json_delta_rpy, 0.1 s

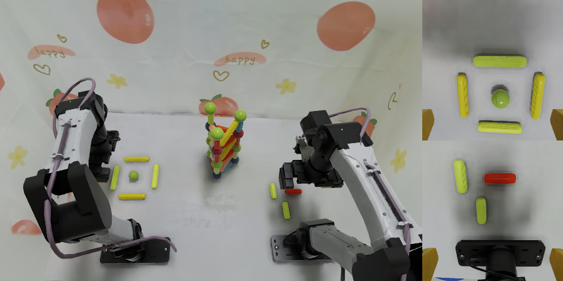R 142 -235 152, -1 0 -100, 1 -100 0, 93. L 231 340 136, -5 15 -99, 100 1 -5, 92. Camera -124 20 829, 52 0 -85, -1 -100 -1

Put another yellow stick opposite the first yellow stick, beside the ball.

{"left": {"position": {"x": 0.0, "y": 0.4, "z": -0.6}, "rotation": {"roll": 0.0, "pitch": -0.2, "yaw": 0.1}, "grip": 1.00}}
